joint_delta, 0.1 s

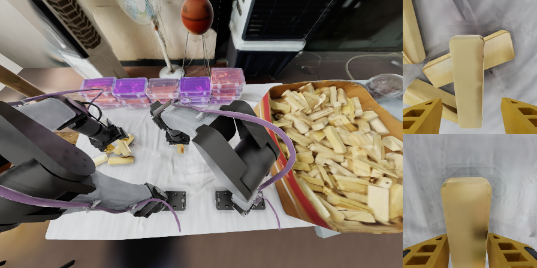R joints 46 113 78 -55 0 46, 250 98 36, 0 0 -100, 0 -100 0, 31. L joints 43 104 71 -58 0 5, 234 374 69, 0 -1 -100, 62 -79 1, 52. Camera 54 1 554, 42 -1 -91, -1 -100 0

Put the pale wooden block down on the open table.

R499509470543501499478 L498514464558492494501
